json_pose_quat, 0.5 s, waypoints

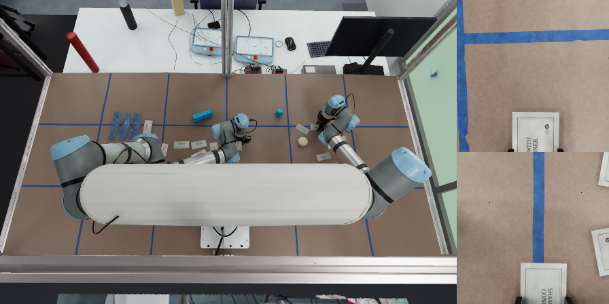R 590 -593 11, 0 0 -100, -100 2 0, 46. L 476 -80 11, 0 0 -100, -6 -100 0, 46. Camera -160 4 1564, 35 -1 -94, -1 -100 1
{"right": {"position": [0.590, -0.593, 0.011], "rotation": [0.001, -0.699, 0.715, 0.000], "gripper": 0.046}, "left": {"position": [0.476, -0.080, 0.011], "rotation": [0.001, -1.000, 0.029, -0.001], "gripper": 0.046}}

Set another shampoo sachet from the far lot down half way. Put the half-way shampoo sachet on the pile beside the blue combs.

{"right": {"position": [0.589, -0.593, 0.047], "gripper": 0.024}, "left": {"position": [0.476, -0.081, 0.047], "rotation": [-0.001, -1.000, 0.029, -0.001], "gripper": 0.024}}
